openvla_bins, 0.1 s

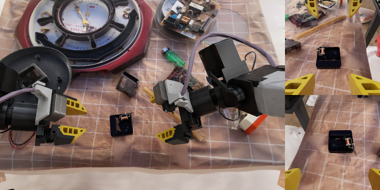R 37 51 506, -83 34 44, -13 -88 45, 81. L -139 59 491, 91 12 41, 9 88 -47, 39. Camera 550, -2 -44 -90

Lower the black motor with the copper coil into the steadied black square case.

done
